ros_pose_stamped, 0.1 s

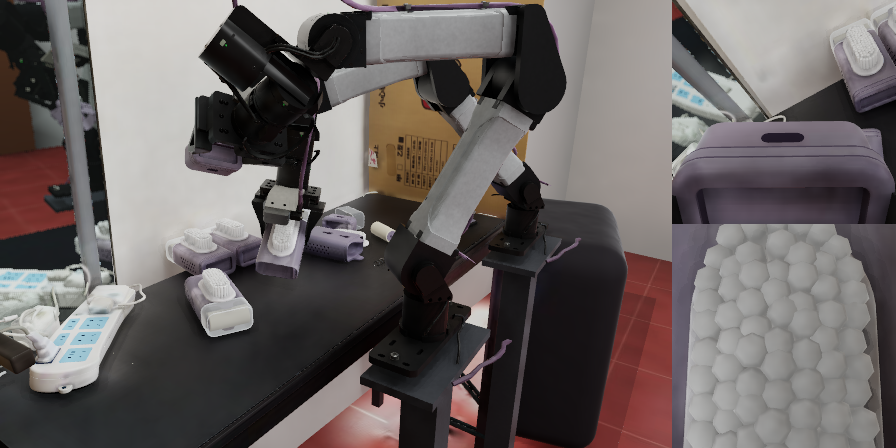R 319 136 93, 10 11 -99, 86 48 14, 72. L 266 337 287, 84 -19 -52, -39 -87 -32, 69. Camera -272 868 447, 52 -79 -34, -83 -55 0
right_pose: {position: {x: 0.3189, y: 0.1359, z: 0.0928}, orientation: {x: 0.503, y: 0.861, z: 0.073, w: 0.017}}
right_gripper: {position: 0.0716}
left_pose: {position: {x: 0.2657, y: 0.3366, z: 0.2871}, orientation: {x: -0.832, y: 0.257, z: -0.490, w: 0.039}}
left_gripper: {position: 0.0691}

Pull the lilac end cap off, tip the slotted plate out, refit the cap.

right_pose: {position: {x: 0.3245, y: 0.1284, z: 0.0948}, orientation: {x: 0.498, y: 0.861, z: 0.009, w: 0.106}}
right_gripper: {position: 0.0518}
left_pose: {position: {x: 0.2656, y: 0.3362, z: 0.2857}, orientation: {x: -0.832, y: 0.257, z: -0.490, w: 0.038}}
left_gripper: {position: 0.0519}
